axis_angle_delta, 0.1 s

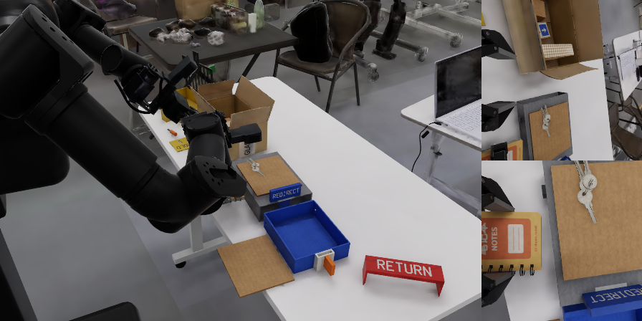R 372 -17 47, 17 -3 -98, -17 -99 0, 77. L 389 162 147, 70 -12 -71, -17 -99 0, 59. Camera 39 -869 761, 34 75 -56, 91 -42 0

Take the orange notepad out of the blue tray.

right position: 0.3 0.5 -0.3; rotation: 0.99 0.16 -0.01 0.1; gripper: 5.9
left position: 0.0 0.0 0.0; rotation: 0.96 0.07 -0.28 0.1; gripper: 6.0
